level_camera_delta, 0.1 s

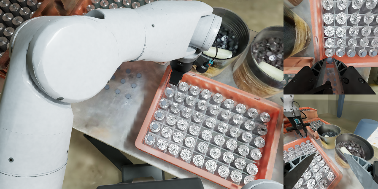R 408 515 180, -34 56 75, 91 -1 42, 78. L 112 641 291, -1 100 0, -39 0 -92, 17. Camera 793, 0 95 33, 100 0 0

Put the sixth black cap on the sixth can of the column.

L501505501500500500492
